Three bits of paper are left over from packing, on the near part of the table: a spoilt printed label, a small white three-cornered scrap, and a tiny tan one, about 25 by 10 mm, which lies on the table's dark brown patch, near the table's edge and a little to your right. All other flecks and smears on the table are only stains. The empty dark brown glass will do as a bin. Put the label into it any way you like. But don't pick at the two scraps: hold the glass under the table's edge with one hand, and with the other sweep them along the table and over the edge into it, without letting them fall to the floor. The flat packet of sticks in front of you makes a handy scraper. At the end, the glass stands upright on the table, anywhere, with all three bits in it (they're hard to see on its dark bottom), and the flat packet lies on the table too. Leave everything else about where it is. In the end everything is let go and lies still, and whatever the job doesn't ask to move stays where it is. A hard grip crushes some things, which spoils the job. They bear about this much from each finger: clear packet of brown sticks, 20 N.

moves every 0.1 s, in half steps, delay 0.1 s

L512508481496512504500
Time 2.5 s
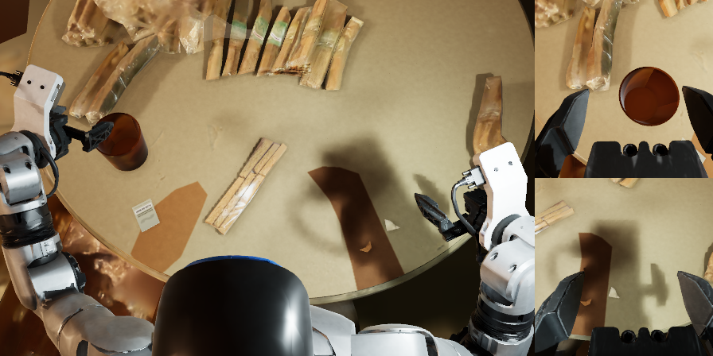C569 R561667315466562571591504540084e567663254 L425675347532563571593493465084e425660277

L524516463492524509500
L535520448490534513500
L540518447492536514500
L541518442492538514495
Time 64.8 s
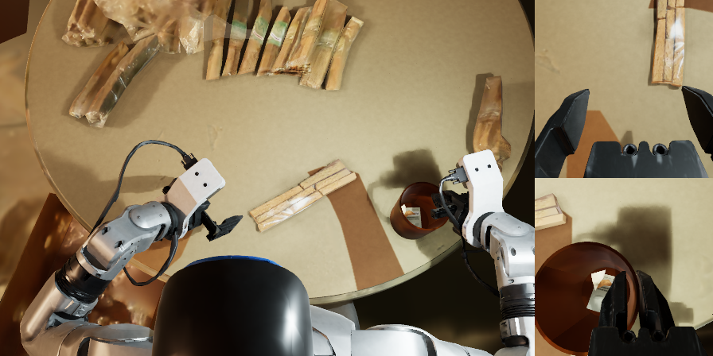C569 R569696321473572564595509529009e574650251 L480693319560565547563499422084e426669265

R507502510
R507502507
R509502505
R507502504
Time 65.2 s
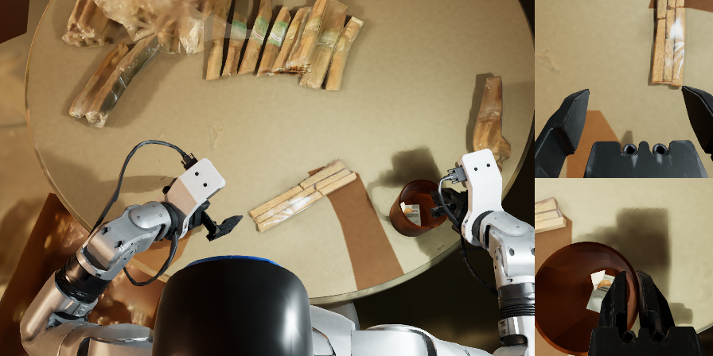C569 R569696322473571565595508530009e573651251 L480693319560565547563499422084e426669265

R509502503
R509502503
R509502503
R509502503
R509500503
R509500503
R509502503
R509502503
R509500503
R509502503
R509502503500504500529
R509502503500504500529
R506498503500502500521
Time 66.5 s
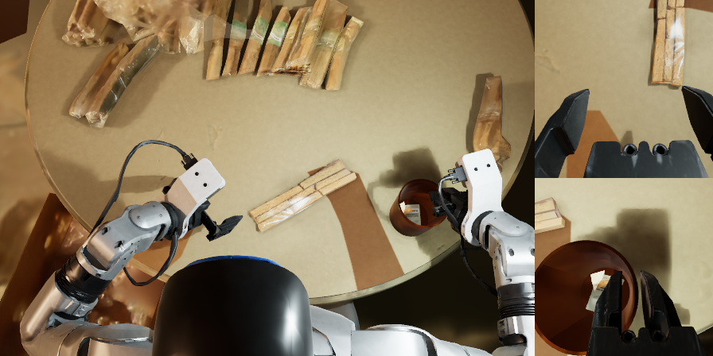C569 R569697322474571565595508529025e573651251 L480693319560565547563499422084e426669265

R503494506501500499505
R503494506
R503494503
R501496501
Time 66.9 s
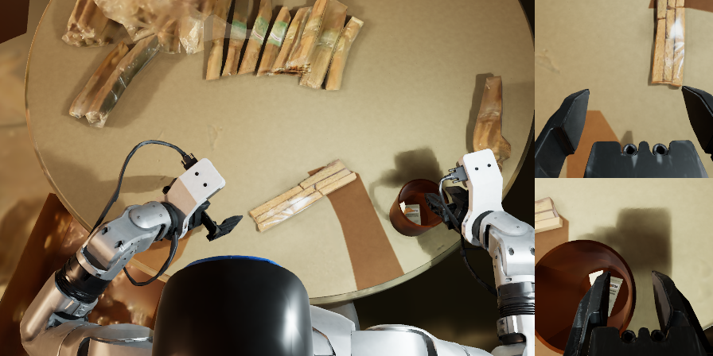C569 R570697322474571565595508529037e573651251 L480693319560565547563499422084e426669265

R501470501
R500444500
R492428500513496501522
R483430498524494504522
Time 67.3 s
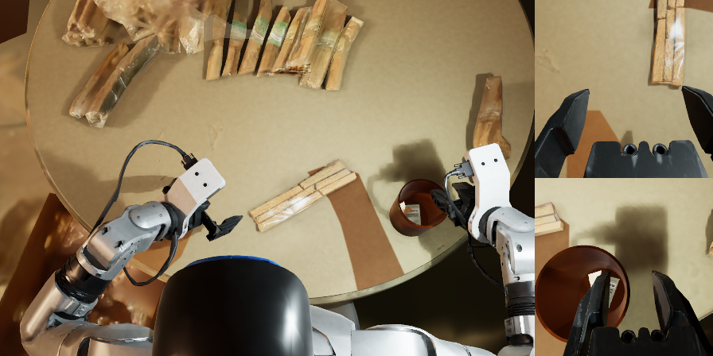C569 R571691322475571565595506529042e574648250 L480693319560565547563499422084e426669265

R479432499534492505536
R478426506543490504527
R485448508530492503514
R492470506517494500500
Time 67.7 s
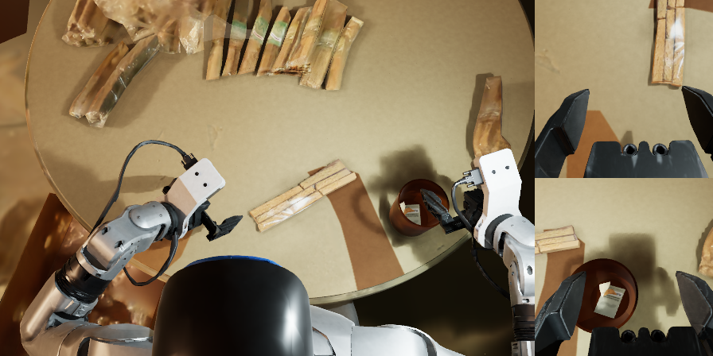C569 R568681322472559576594503533082e574647244 L480693319560565547563499422084e426669265

R497488503506498500500
R497496500
hold
hold
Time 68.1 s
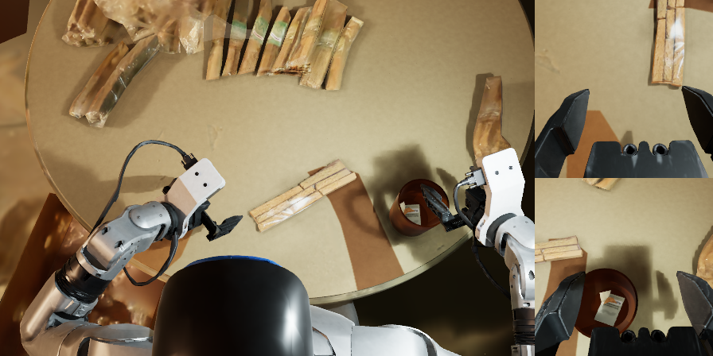C569 R568678322471555578594501535083e574647243 L480693319560565547563499422084e426669265

hold
hold
hold
hold
hold
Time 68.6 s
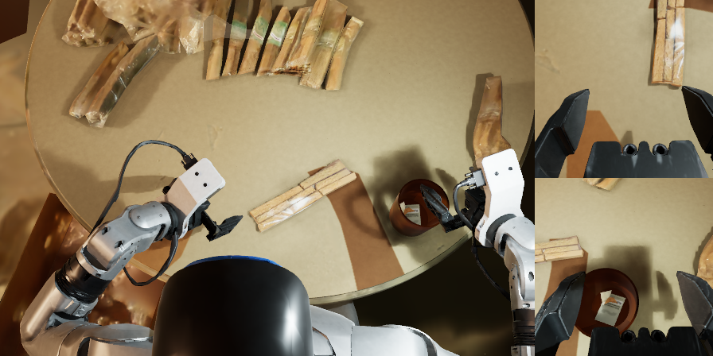C569 R567678322470555578594501535083e573647243 L480693319560565547563499422084e426669265

hold
hold
hold
hold
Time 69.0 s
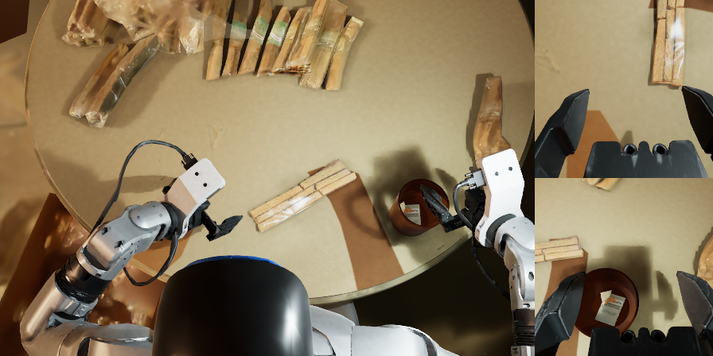C569 R567678322470555578594501535083e573647243 L480693319560565547563499422084e426669265

hold
hold
hold
hold
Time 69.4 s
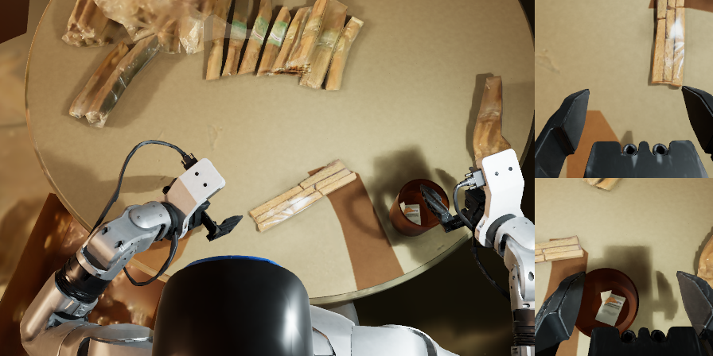C569 R567678322470555578594501535083e573647243 L480693319560565547563499422084e426669265

done
